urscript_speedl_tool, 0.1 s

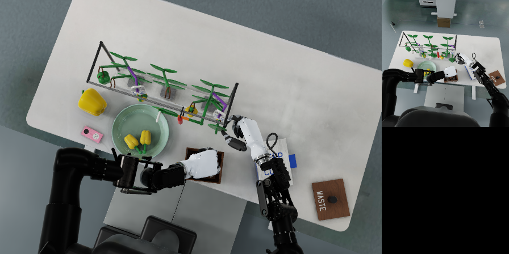R 100 1421 184, -94 23 24, 24 -2 97, 4, tips -26 123 182, -32 155 203, -38 125 157, -59 130 148, -79 136 140. L 43 1467 60, 1 100 0, 99 -1 17, 49, tips 9 108 197, 10 189 202, 23 127 151, 45 133 146, 66 138 140. Camera 1560, 0 99 13, 100 0 0

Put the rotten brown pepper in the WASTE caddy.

speedl(in_tool([-0.001, -0.003, -0.003, 0.01, -0.02, 0.01]), a=5) # right
rq_move(216) # right
set_thumb([0.000, 0.000, 0.000]) # right
set_index([-0.001, 0.021, 0.008]) # right
set_middle([0.000, 0.000, 0.000]) # right
set_ring([0.000, 0.000, 0.000]) # right
set_little([0.000, 0.000, 0.000]) # right
speedl(in_tool([0.000, 0.000, 0.000, 0.00, 0.00, 0.00]), a=5) # left
rq_move(102) # left
set_thumb([0.000, 0.000, 0.000]) # left
set_index([0.000, 0.000, 0.000]) # left
set_middle([0.000, 0.000, 0.000]) # left
set_ring([0.000, 0.000, 0.000]) # left
set_little([0.000, 0.000, 0.000]) # left
